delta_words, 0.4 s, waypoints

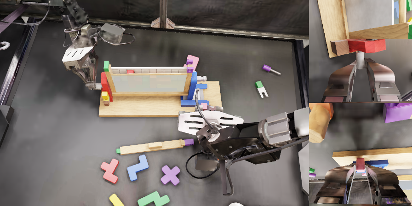R 128 666 297, 2 75 66, -100 -3 6, 16. L -168 621 350, 15 84 -51, -11 -50 -86, 13. Camera 699, -1 90 43, 100 1 0

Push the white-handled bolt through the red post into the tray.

R right 2 down 2 near 1 tipnear 1 close 16 L right 10 near 1 tipaway 0 close 13
